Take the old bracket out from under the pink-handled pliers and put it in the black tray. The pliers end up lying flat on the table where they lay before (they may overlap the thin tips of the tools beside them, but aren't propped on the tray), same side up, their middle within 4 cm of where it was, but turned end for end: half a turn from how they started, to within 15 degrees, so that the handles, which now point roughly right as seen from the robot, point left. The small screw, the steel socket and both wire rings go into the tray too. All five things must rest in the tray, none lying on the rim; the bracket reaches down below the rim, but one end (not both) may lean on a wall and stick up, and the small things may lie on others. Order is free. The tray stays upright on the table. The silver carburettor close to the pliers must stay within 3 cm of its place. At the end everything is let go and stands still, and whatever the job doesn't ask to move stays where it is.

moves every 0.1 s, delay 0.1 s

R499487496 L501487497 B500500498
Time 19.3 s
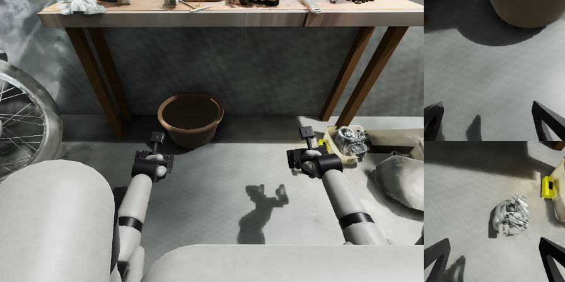C546 R591659383514566574598478501089e579606265 L449663380488568572598521497089e458606264

R497472493499500501500 L500474493499499499500
R496464492 L500466491499499499500
R498465491499500501500 L499469489498499498500
R498467490498500501500 L498472487497499499500
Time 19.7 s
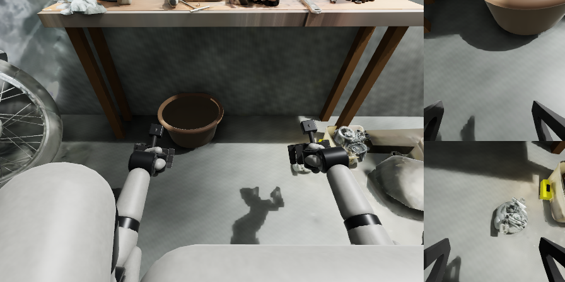C546 R589649380512567573598480502089e581606263 L450652379489569572598519496089e457607262

R498469489 L499472488497499499500
R497467490498500501500e499501498 L500470489e501502496
R498467491e499501501 L500469489498499499500e502502497
R497466492499500501500 L501470489498499498500
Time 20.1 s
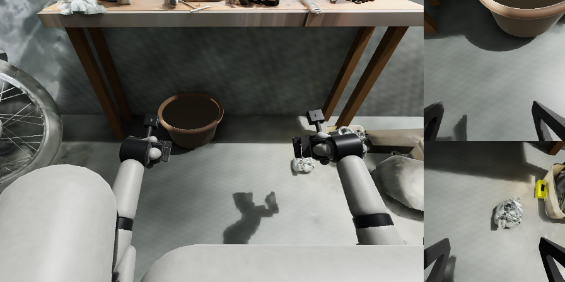C546 R588636375511570571598482503089e582607261 L450640375489571570598518497089e455607261

R496466491499500501500 L503470490
R495465491498500502500 L502468491499499498500
R495464493 L504468491498500498500
R496463494500500501500 L502466492498500498500
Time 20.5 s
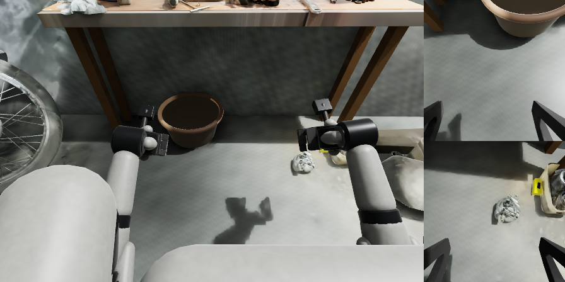C546 R587624371510572568599484502089e583606262 L450629370488573567599517498089e455607261

R495464492499499501500 L503463494
R495464492499499502500 L503465493499500498500
R495462493 L504466492
R500463493502499500500 L504465492499500498500
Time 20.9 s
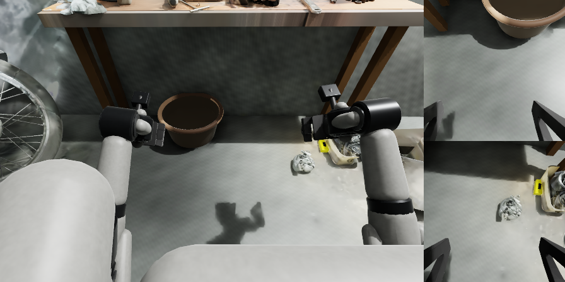C546 R584611367507574567599488504089e584603266 L451616367490575566599514499089e454604264

R501476495499501499500 L498477495
R501475493497502499500 L497475495499499500500
R497468492500498501500 L498468492
R496474493497500500500 L502476492
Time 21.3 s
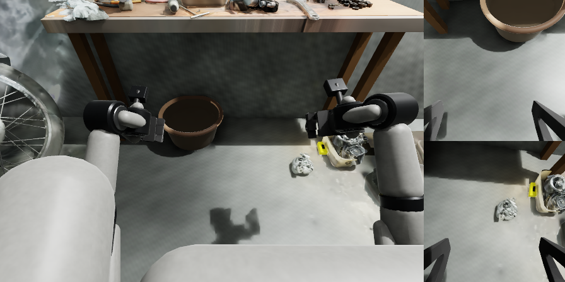C546 R582603366506574567599488504089e586598267 L449607366491575565599512500089e449598266

R500472494500500499500 L500474493498500499500
R500478495497502499500 L499483493
R497474494499500501500 L501476493
R497478496497501500500 L501483494
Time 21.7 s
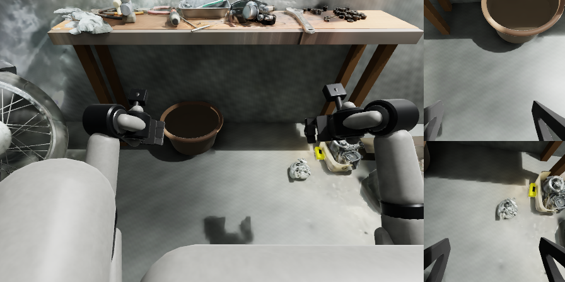C546 R579606365505574567599489505089e584600266 L447610365491576565599511501089e448600264

R497475493499500500500 L501477492498500499500e508474495
R498478495498501500500 L501482493e508475493
R497473493497501501500 L503474493
R498466493501499501500 L505470491498500498500
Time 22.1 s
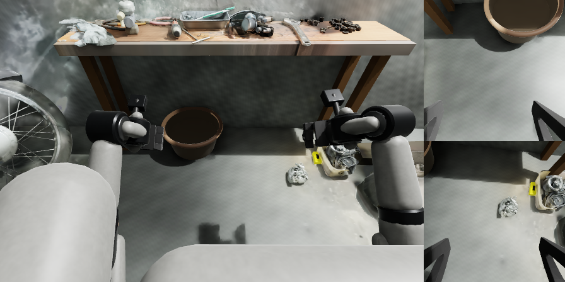C546 R582611360505576565599490503089e585603261 L450615361492576564599511500089e452604261

R497474493497500500500 L502476493
R498472494499499500500 L501473493
R498480495496501500500 L499482493
R497476493498500500500 L501477492498500500500
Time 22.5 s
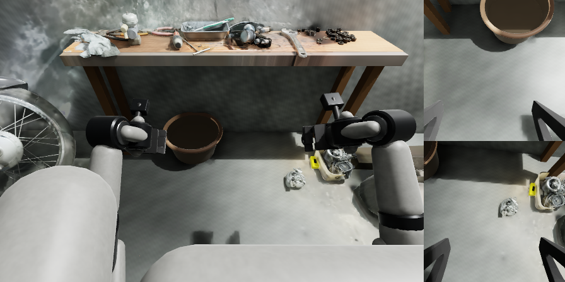C546 R574607360504576565600491503089e577599260 L445612362494577563600508499089e444600262

R498478495497501500500 L499482494e507473493
R497473493497501500500 L500475493498499500500e509473496
R497467492501499501500 L505470489497500498500
R497474493497501500500 L504474493
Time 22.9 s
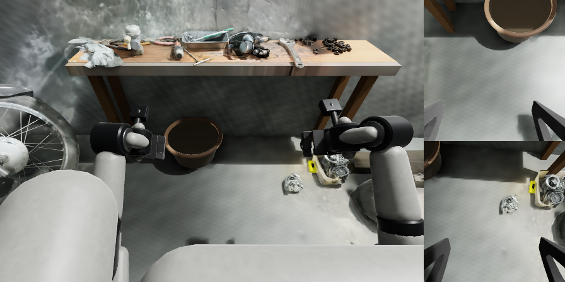C544 R576616363503577563600492504089e580605264 L448621365493579561600509500089e450606264

R498473494499500500500 L499472494
R499479495496501500500 L498482493
R497474493499500501500 L500477492498499500500
R497478495497501500500 L499482493e507473492
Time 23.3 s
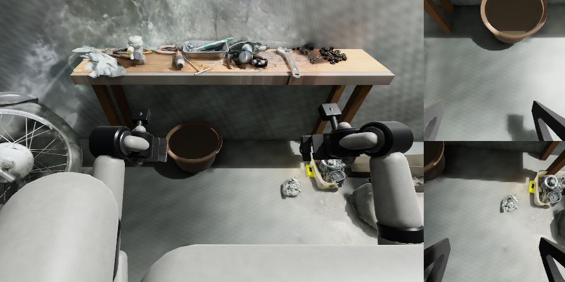C546 R576615354503578562600494503089e578603255 L449620358495579561600507499089e449604257

R496474493497501500500 L499475493498499500500
R497467492500499501500 L504470489498501498500
R498473494498501500500 L504474493
R499472494499500500500 L503474493499500498500
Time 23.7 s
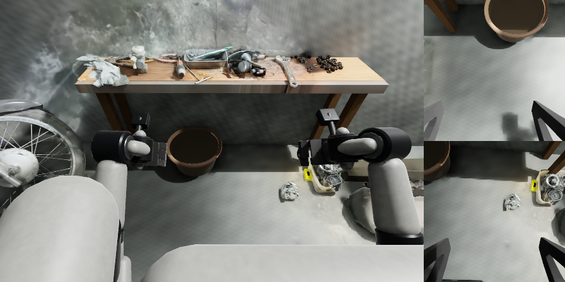C546 R577617352501579561600496504089e581604253 L452622355493580560600508501089e455605254

R500479495497501499500 L502485493
R496474493496501500500 L503477492498500499500
R498467492500499500500 L502469490498500499500
R498474493497501500500 L501476492
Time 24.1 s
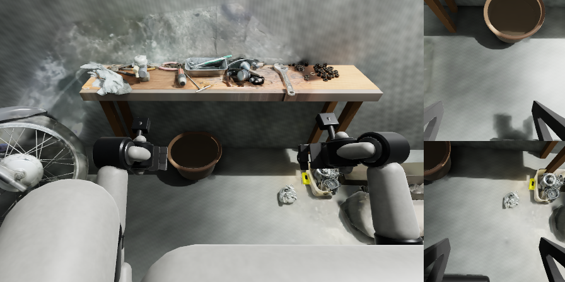C546 R576620350501580560600496503089e579606251 L451626354495581559600506501089e454606253

R498472493499500500500 L502473493499500498500
R500479495497501500500 L502483493
R497474493496501500500 L502477492
R498467492500499501500 L503469490498500499500
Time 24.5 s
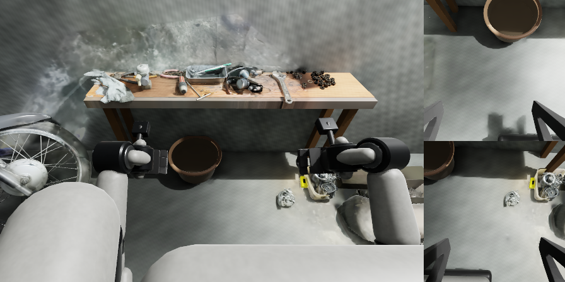C545 R577619348500581558600497504089e581603249 L453625351495581558600505503089e457604250

R497474493497501500500 L503477492e506471495
R498472494499500500500 L502473493498500498500
R500479496497501499500 L501483493
R497473493496500500500 L504476493
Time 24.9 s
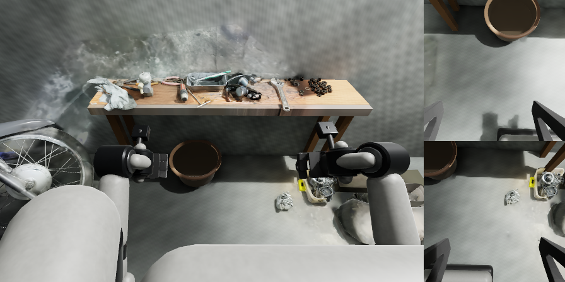C546 R572624346499582557600498504089e576607249 L449630350495582557600504503089e455608250

R498468494499499501500 L503469490498500498500
R497474493497501500500 L503476492
R499473494499500500500 L504473494
R499478494497501499500 L502484493
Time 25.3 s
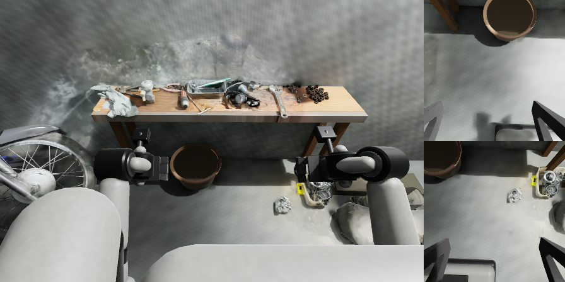C546 R574621346498583556600500505089e579602248 L452626349496583556600503504089e459603249

R497473495498500501500 L502477492498500499500
R499478495498501499500 L502482493
R497475495499499501500 L502476492
R498479495499501500500 L503482494
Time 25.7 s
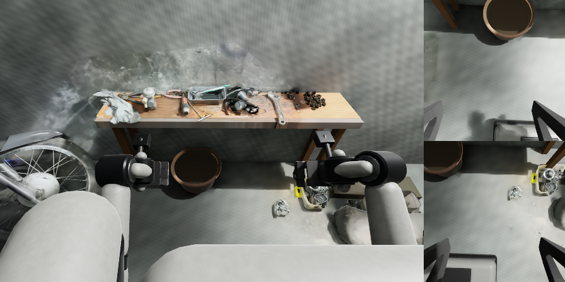C545 R572628341498584554600500503089e575607244 L452634346497583555600502503089e457608246

R498486497 L502484494498500499500
R499492499 L502486495
R500496500 L501488495
R500497500 L501489497
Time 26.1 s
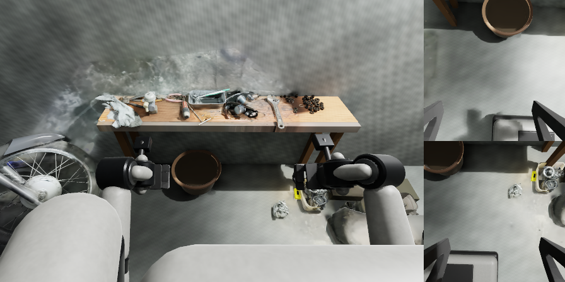C545 R571630340498585553600501502089e574607243 L452635345497585553600502503089e457608245

R500497501 L501489498
R500497501 L502489498500500499500
R499497501 L500488499
R500497501 L499490498
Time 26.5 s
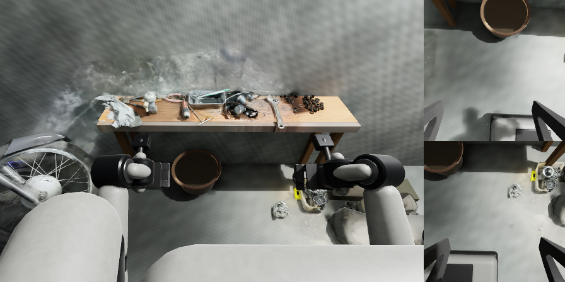C545 R571630340498585553600501502089e574607243 L453632344499584554600500503089e457608246

R500498501 L499494498
L499496499
L499497499
L499497499
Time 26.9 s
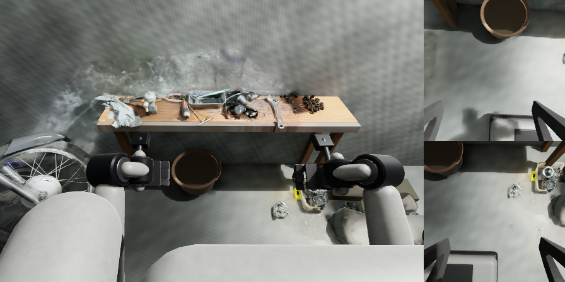C545 R571630340498585553600501502089e574607243 L453630344499584554600500503089e456607246

L499497499
L499497499
L499498500
L499498500
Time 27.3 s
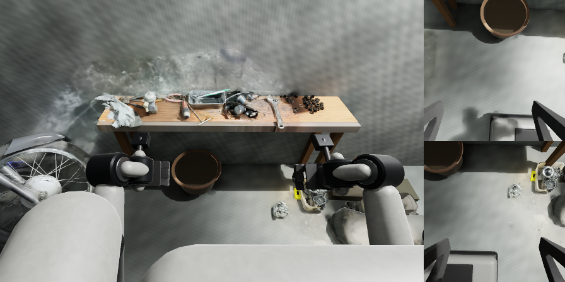C545 R571630340498585553600501502089e574607243 L453630344499584554600500503089e456607246

L500498500
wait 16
B505500500
B510500500
B514500500
B518500500
B519500500
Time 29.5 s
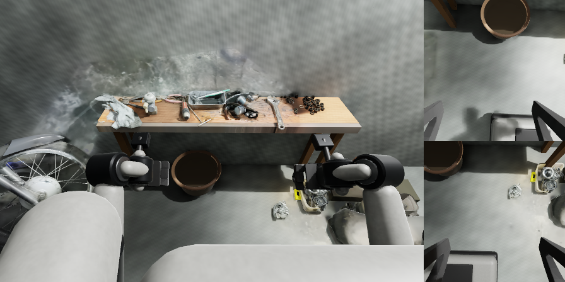C545 R571630341498585553600501502089e574607244 L453630344498584554600500503089e456607247

B519500500
B519501500
B519501500
B519501500
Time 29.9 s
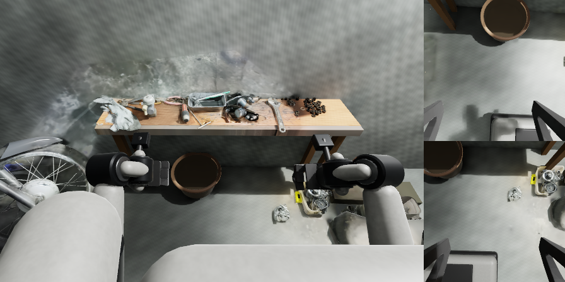C546 R572630340498585553600501503089e576607243 L454630342498584554600500504089e458607245

B519501500
B519501500
B519501500
B519501500
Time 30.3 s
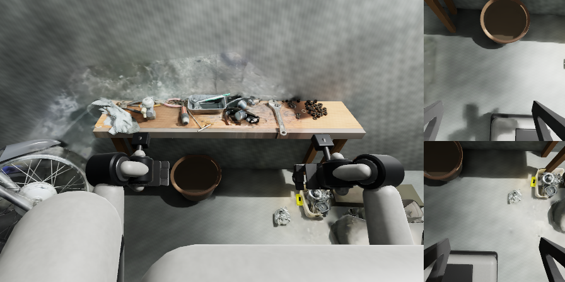C545 R570629346497585553600501504089e574607249 L451629348498584554600500504089e456607250

B519501500
B519501500
B519501500
B519502500
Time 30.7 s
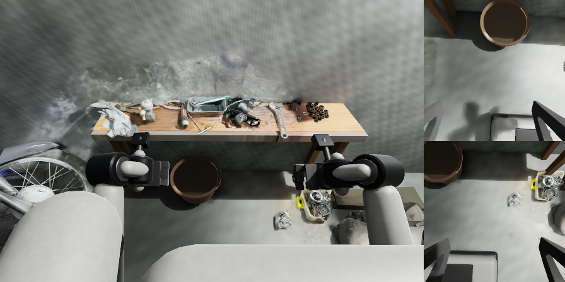C545 R570633341498585553600501503089e575610244 L452633343498584554600500504089e456611245

B519502500
B519502500
B520501500
B520501500
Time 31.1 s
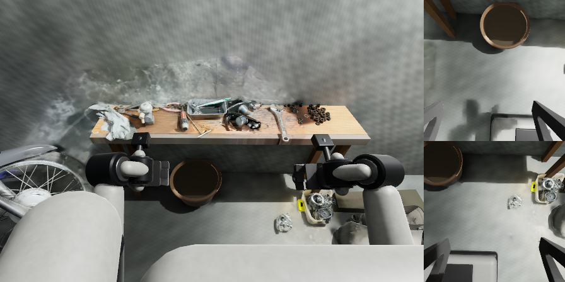C545 R570628339498585553600501502089e572606243 L452628344499584554600500502089e454606246

B520501500
B519501500
B519502500
B519502500
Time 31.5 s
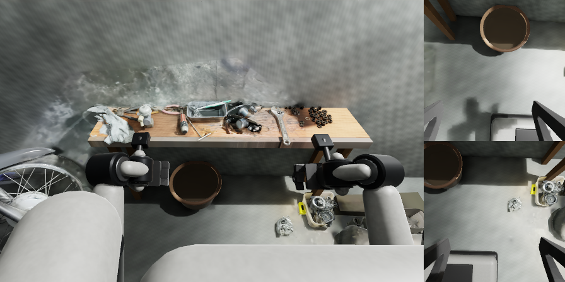C545 R573629344497585553600501503089e577607247 L455629346498584554600500504089e459607249

B519502500
B519501500
B519501500
B519501500
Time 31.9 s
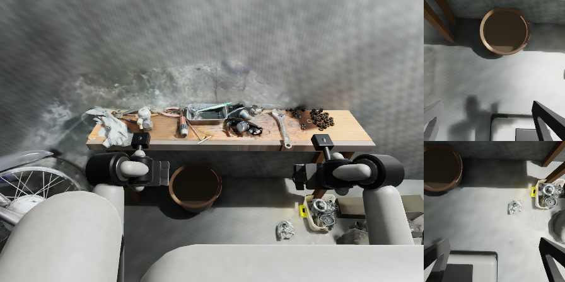C545 R570631341498585553600501503089e573608244 L451631344498584554600500503089e455608247

B519501500
B519501500
B519502500
B519502500
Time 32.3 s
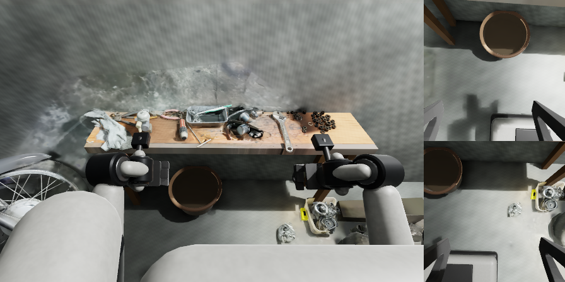C546 R569632339498585553600501503089e573609242 L451632342498584554600500504089e455609244

B519502500
B519501500
B519501500
B519501500
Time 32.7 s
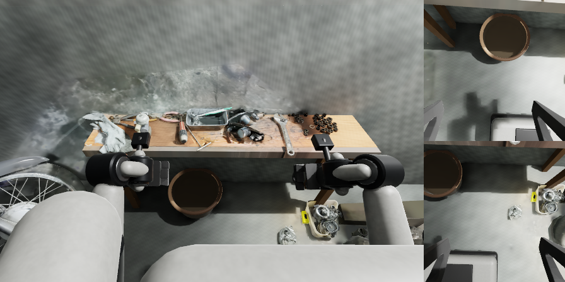C546 R571631337497585553600501504089e575608240 L452631339497584554600500505089e457608241

B519501500
B519501500
B520502500
B520502500
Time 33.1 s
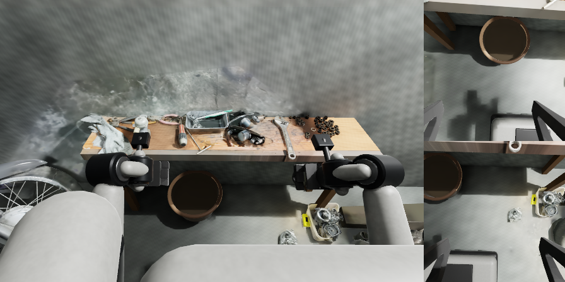C546 R570634339498585553600501503089e574611242 L452634342498584554600500503089e455611244

B520502500
B519502500
B519501500
B519501500
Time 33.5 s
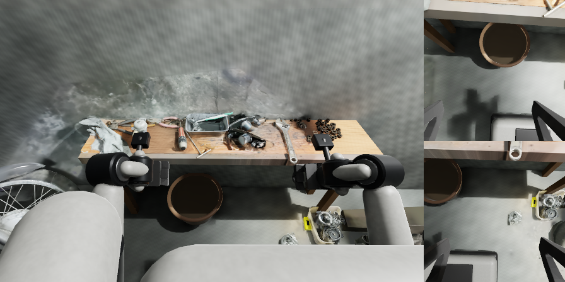C546 R573631342498585553600501503089e576609246 L455632345498584554600500503089e458609248

B519501500
B519501500
B519501500
B519502500
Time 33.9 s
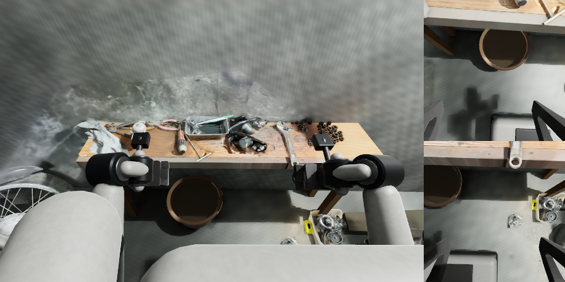C546 R572633340498585553600501503089e575611243 L454633343498584554600500503089e457611246

B519502500
B519502500
B519501500
B519501500
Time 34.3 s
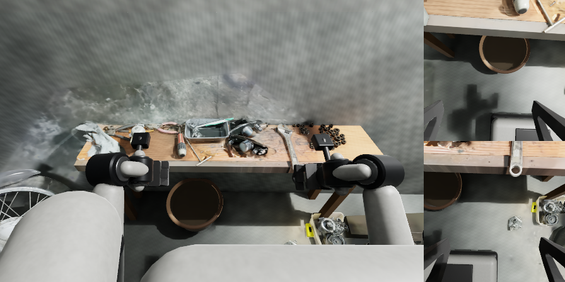C546 R572631340497585553600501504089e577608243 L454631341497584554600500505089e459608244

B519501499
B519501500
B519501500
B519502500
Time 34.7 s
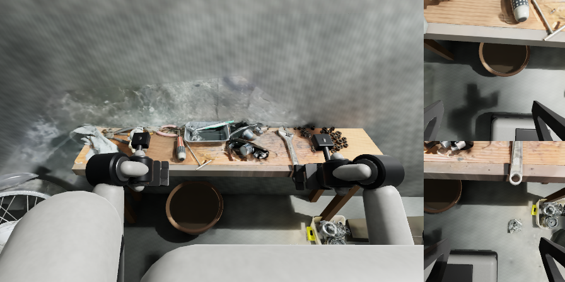C545 R571628337498585553600501503089e575605240 L453628340498584554600500504089e457606242

B519502500
B519502500
B519502500
B520501500
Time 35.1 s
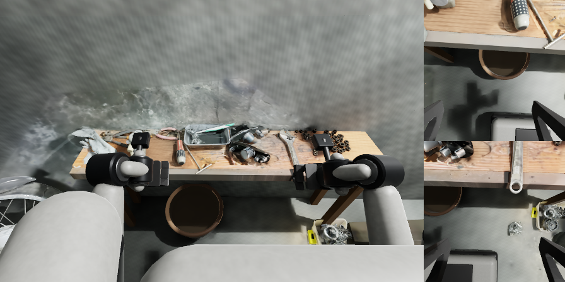C546 R571632339499585553600501500089e572610242 L453632345499584554600500501089e454610247

B520501500
B520501500
B519501500
B519501500
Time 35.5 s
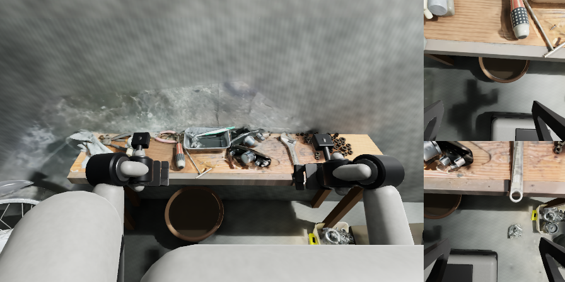C545 R573629343497585553600501504089e578606246 L455629344497584554600500505089e460606247

B519502500
B519502500
B519502500
B519501500
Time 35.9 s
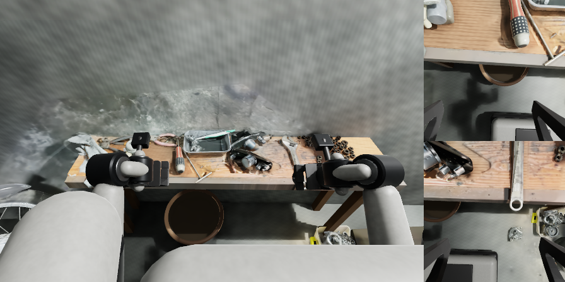C545 R573632339498585553600501503089e577609242 L454632341498584554600500504089e458610244

B519501500
B519501500
B519501500
B519501500
